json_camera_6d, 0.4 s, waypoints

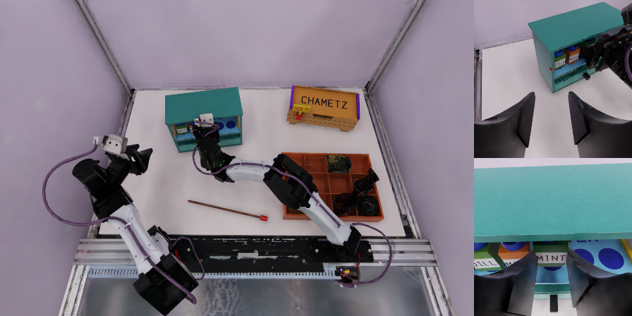R -119 -129 993, -14 -87 48, 99 -12 6, 38. L -300 -30 823, 34 -78 53, 94 28 -19, 45. Camera 954, -2 -49 -87
{"right": {"position": [-0.119, -0.129, 0.993], "rotation": [-0.004, -0.479, -0.878, 0.991, -0.122, 0.063], "gripper": 0.038}, "left": {"position": [-0.300, -0.030, 0.823], "rotation": [0.005, -0.565, -0.825, 0.942, 0.280, -0.186], "gripper": 0.045}}

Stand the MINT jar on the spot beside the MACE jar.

{"right": {"position": [-0.120, -0.123, 1.018], "rotation": [-0.025, -0.497, -0.867, 0.990, -0.132, 0.047], "gripper": 0.000}, "left": {"position": [-0.299, -0.030, 0.823], "rotation": [0.004, -0.566, -0.825, 0.941, 0.280, -0.188], "gripper": 0.045}}
